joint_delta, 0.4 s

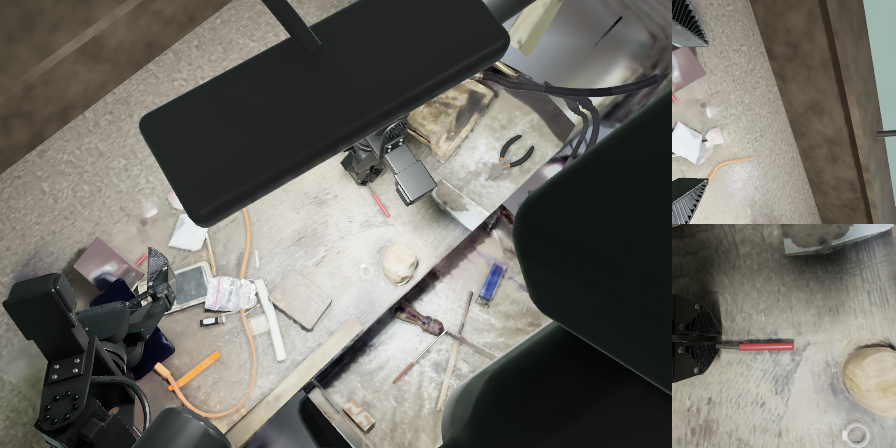R joints -91 -15 135 -86 11 -13 43, 367 -43 16, -3 0 -100, 0 100 0, 7. L joints 21 12 27 -153 -7 71 -48, 377 329 247, 79 -22 -57, -27 -96 -1, 108. Camera 114 169 906, 23 -14 -96, -53 -85 0

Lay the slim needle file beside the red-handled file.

R490473479459501514524515
